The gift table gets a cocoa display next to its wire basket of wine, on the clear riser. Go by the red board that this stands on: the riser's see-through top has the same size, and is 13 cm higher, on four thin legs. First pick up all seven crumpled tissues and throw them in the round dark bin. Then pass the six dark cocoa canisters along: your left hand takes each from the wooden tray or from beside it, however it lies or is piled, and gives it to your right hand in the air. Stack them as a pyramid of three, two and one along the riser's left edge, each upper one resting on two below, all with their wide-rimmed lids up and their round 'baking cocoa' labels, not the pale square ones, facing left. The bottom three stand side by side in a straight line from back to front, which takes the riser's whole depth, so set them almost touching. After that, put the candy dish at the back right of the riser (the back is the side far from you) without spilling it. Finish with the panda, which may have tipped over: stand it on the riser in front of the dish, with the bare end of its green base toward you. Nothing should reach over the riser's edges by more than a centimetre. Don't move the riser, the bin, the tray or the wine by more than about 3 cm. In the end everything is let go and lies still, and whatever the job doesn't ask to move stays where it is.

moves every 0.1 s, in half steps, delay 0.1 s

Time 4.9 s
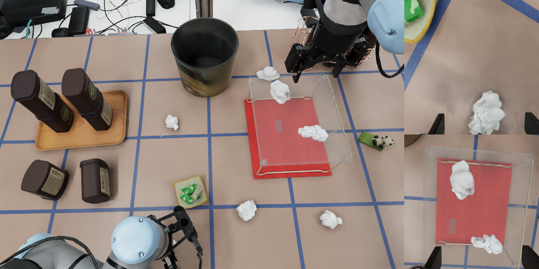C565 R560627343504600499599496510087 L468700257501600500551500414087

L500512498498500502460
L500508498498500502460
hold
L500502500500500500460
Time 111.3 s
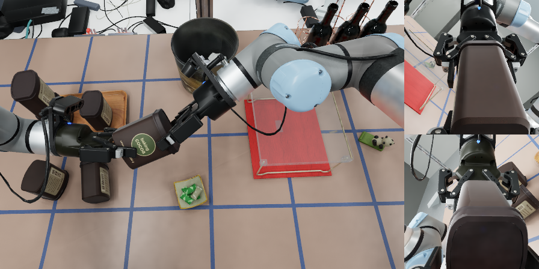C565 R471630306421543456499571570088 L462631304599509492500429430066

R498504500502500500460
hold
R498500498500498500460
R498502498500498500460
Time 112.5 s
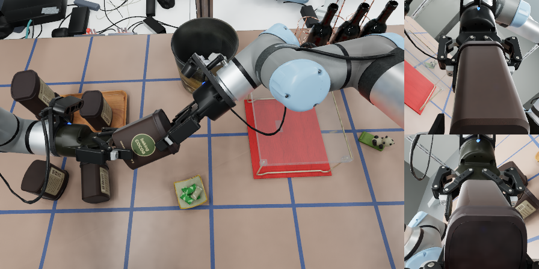C565 R472630306421543456499571571070 L463631304599509492501429430087

R520488512
R518488510
R516488510
R516488510
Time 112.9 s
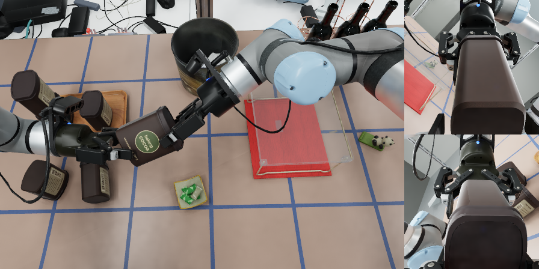C565 R474629308421543456499571570070 L462632304599509492500429430087

R514488508
R512488508
R512490506
R510490506
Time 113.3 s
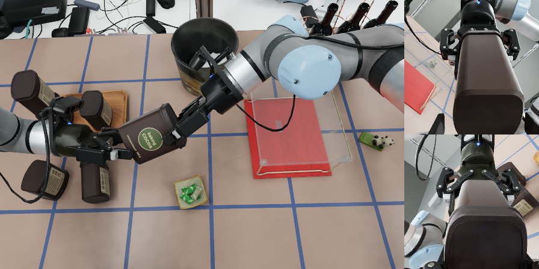C565 R476627309421543456499571570070 L462632304599509492500429430087

R510492506
R508492506
R508492506
R508492504
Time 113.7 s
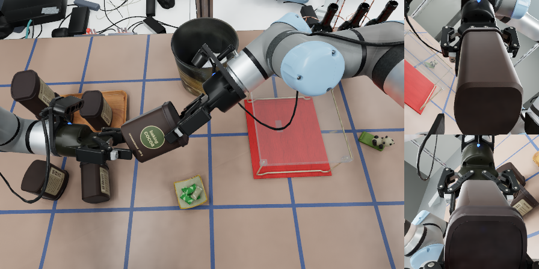C565 R477627309421543456499571570070 L462632304599509492500429430087

R508492504
R506494504
R506494504
R506494504
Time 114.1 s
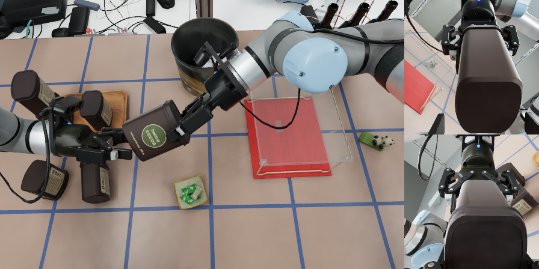C565 R477626310421543456499571570070 L462632304599509492500429430087

R506494504
R506494504
R506492504
R506494504
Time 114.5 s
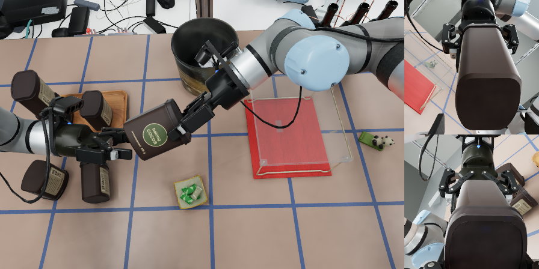C565 R478626310421543456499571570070 L462632304599509492500429430087

R506494504
R504496504
R502496502
hold
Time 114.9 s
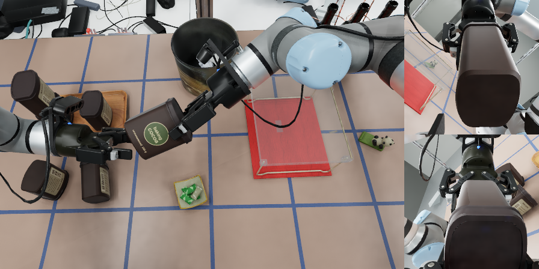C565 R479625310421543456499571570070 L462632304599509492500429430087

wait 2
R502500502500502498490
R510504508498502492490
R520514518494504482490
R532524528488504470490
R548534542484508458490
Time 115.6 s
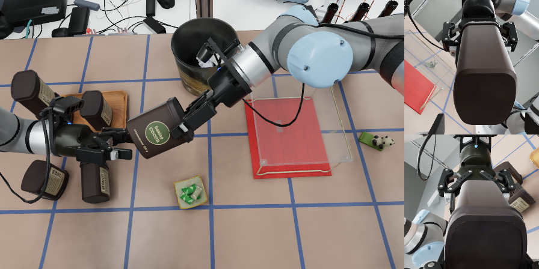C565 R480626311422545456502572570070 L463632304599509492500429430087

R562546556480512446490
R580552568476516436490
R594558582476522426490
R610560594476528418490
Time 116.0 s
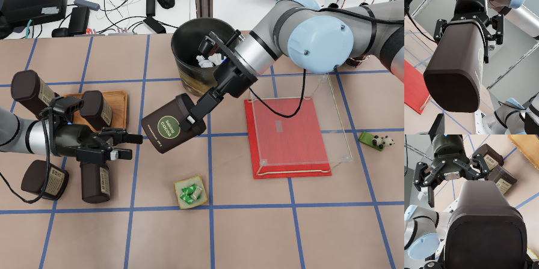C565 R488631318433559455523575562070 L463632304599509492500429430087

R624558606478536412490
R636556616482542406490
R646550624486550404490
R654544628490554404490
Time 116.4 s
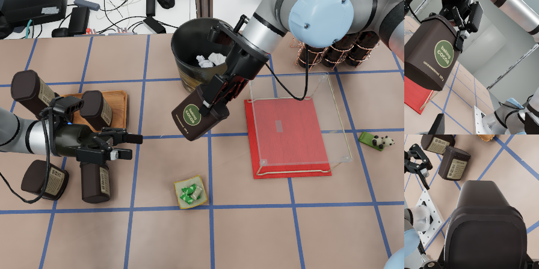C565 R503638331452577457558564550070 L463632304599509492500429430087

R656536630496558408490
R656526630500560412490
R652518626504560418490
R644510618508558424490
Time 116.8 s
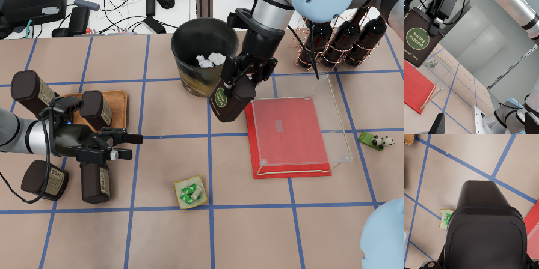C565 R522642346475590464588537531070 L463632304599509492500429430087

R630504606510552432490
R614500592512546442490
R592498574510538454490
R568498556508528466490
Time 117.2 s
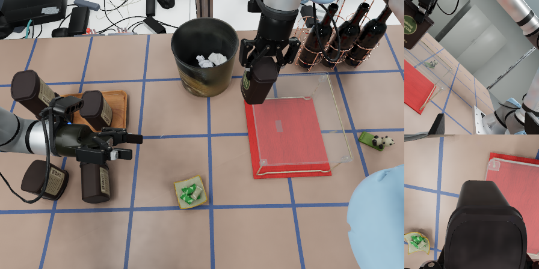C565 R537642358494596471599510512070 L463632304599509492500429430087

R544500536506518480490
R526500522504510488490
R512502510502506494490
R506502506
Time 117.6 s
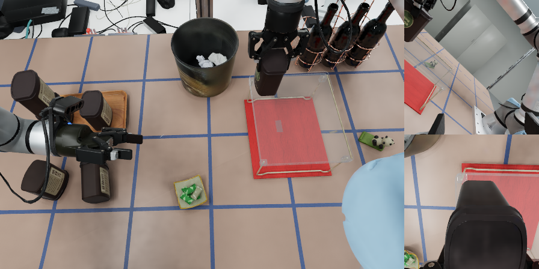C565 R542642362500597474600501505070 L463632304599509492500429430087

R502504504
R502504502
R502504502
R500504502
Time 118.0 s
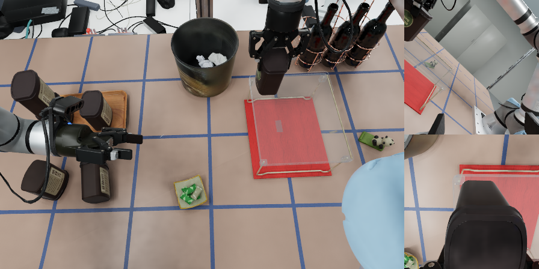C565 R542642363501597474600500504070 L463632304599509492500429430087

hold
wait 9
L500502496504502502500
L500512484516510506500
L498526466534522510500
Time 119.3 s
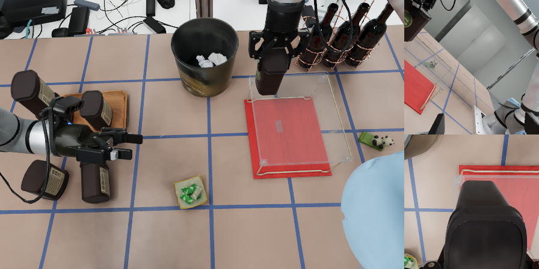C565 R542642363501597474600500504070 L462632304599509492500429429087

L494546444554536516500
L484568428576552522500
L468592418594568528500
L448616418608584532500
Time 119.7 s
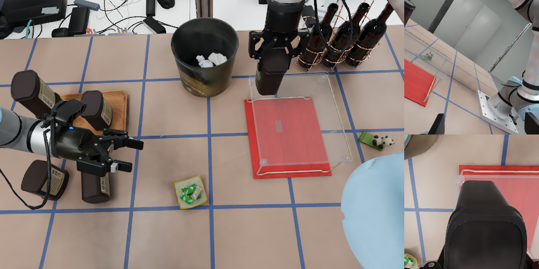C565 R542642363501597474600500504070 L462637298597517481494445417087

L422634426616596538500
L396644444620606542500
L372646470620614546500
L350640498616618550500
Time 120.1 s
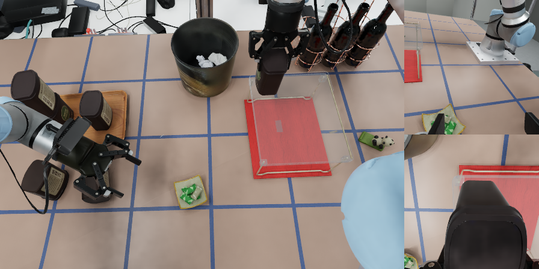C565 R542642363501597474600500504070 L452654288577550460460490409087

L334624528608618554500
L326600552598614556500
L328574570586608556500
L338546580572596556500
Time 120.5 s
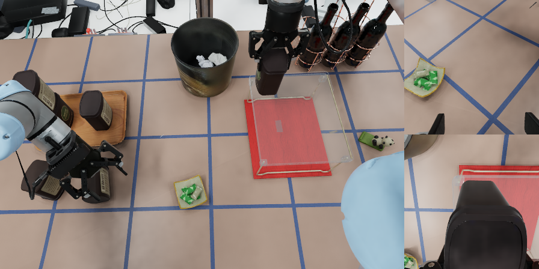C565 R542642363501597474600500504070 L432669291542582461421512440087

L358524580560582552500
L382508572546566544500
L414498554532548534500
L444496536520530522500
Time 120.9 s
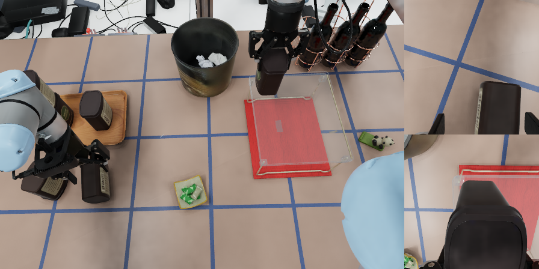C565 R542642363501597474600500504070 L416673300512596473404504471087

L468496520512518512500
L484496510506510506500
L494498504504504502500
hold
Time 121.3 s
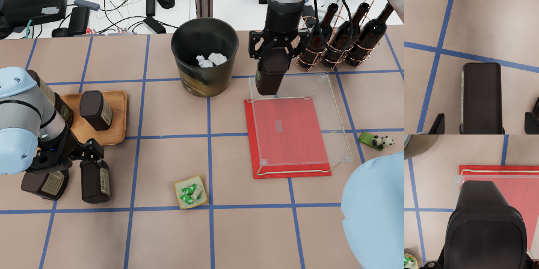C565 R542642363501597474600500504070 L412672302505597477402500478087

hold
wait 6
R502504500 L500512498
R502508500 L500522496
R502512500 L500534492
